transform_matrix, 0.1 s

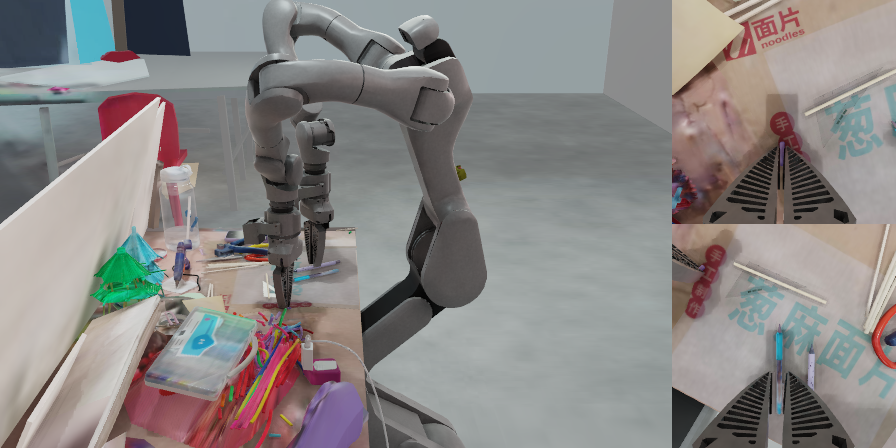R 70 -153 47, 1 2 -100, 37 -93 -1, 17. L 163 22 14, 0 0 -100, -45 -89 0, 5. Base. Camera 273 1745 845, -13 -93 -34, -99 14 0
right matrix: 0.930 0.367 0.006 0.070 0.367 -0.930 0.016 -0.153 0.012 -0.013 -1.000 0.047; gripper: 0.017
left matrix: 0.892 -0.451 -0.004 0.163 -0.451 -0.892 -0.001 0.022 -0.003 0.002 -1.000 0.014; gripper: 0.005
base: 0.000 0.000 0.000

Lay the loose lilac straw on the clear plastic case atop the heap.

right matrix: 0.930 0.367 0.008 0.070 0.367 -0.930 0.017 -0.153 0.013 -0.013 -1.000 0.047; gripper: 0.019
left matrix: 0.892 -0.451 -0.004 0.163 -0.451 -0.892 -0.001 0.022 -0.003 0.002 -1.000 0.015; gripper: 0.000
base: 0.000 0.000 0.001
